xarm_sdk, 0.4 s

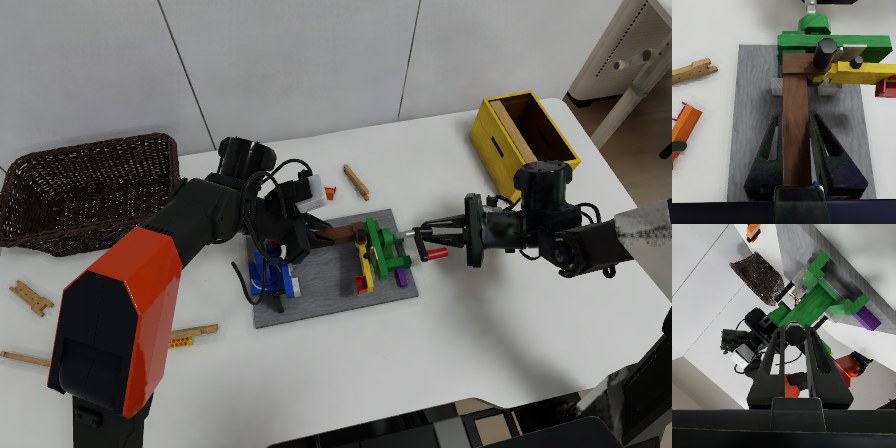R 335 -178 81, 39 84 -37, -72 3 -69, 15. L 360 -16 89, -3 -77 -63, -100 2 3, 20. Camera 43 44 671, 49 -11 -86, -22 -98 0
right.set_servo_cartesian([334.9, -178.1, 81.2, -118.4, 38.3, -43.4])
right.set_gripper_position(143)
left.set_servo_cartesian([360.4, -15.7, 88.7, 177.5, -50.7, -89.0])
left.set_gripper_position(185)

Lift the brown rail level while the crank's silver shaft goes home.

right.set_servo_cartesian([335.1, -170.1, 81.5, -118.1, 38.3, -42.8])
right.set_gripper_position(0)
left.set_servo_cartesian([360.3, -15.6, 88.9, 177.5, -50.6, -89.0])
left.set_gripper_position(64)
